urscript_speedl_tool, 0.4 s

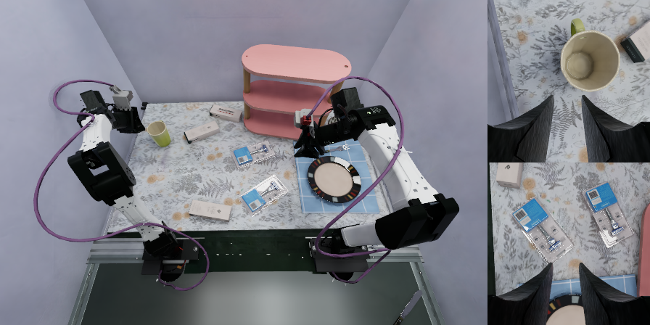R 162 585 392, -80 59 10, 8 -6 99, 29. L -451 692 589, 20 68 70, 98 -10 -19, 29. Camera 852, -2 86 51, 100 2 0

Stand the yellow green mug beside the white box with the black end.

speedl(in_tool([0.000, 0.000, 0.000, 0.00, 0.00, 0.00]), a=5) # right
rq_move(174) # right
speedl(in_tool([0.005, 0.000, -0.002, 0.01, 0.00, 0.01]), a=5) # left
rq_move(173) # left
